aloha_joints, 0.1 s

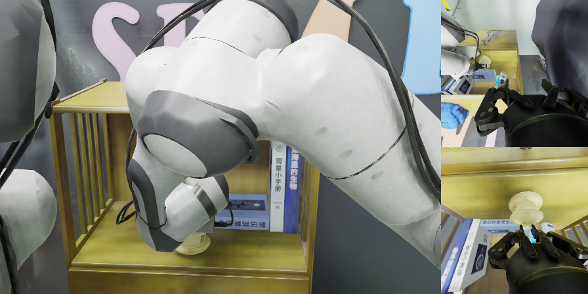R joints -79 -50 124 -127 24 179 43, 535 84 95, 68 -4 -73, 5 100 0, 26. L joints 29 -63 -11 -159 -24 121 28, 346 369 388, 46 1 -89, 0 100 1, 88. Camera -426 -48 566, 96 6 -29, 6 -100 0
[0.507, -1.099, -0.200, -2.780, -0.417, 2.115, 0.495, 1.00, -1.372, -0.875, 2.159, -2.216, 0.410, 3.132, 0.749, 0.30]

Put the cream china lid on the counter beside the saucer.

[0.507, -1.099, -0.200, -2.780, -0.417, 2.115, 0.495, 0.99, -1.366, -0.875, 2.154, -2.220, 0.410, 3.125, 0.750, 0.00]
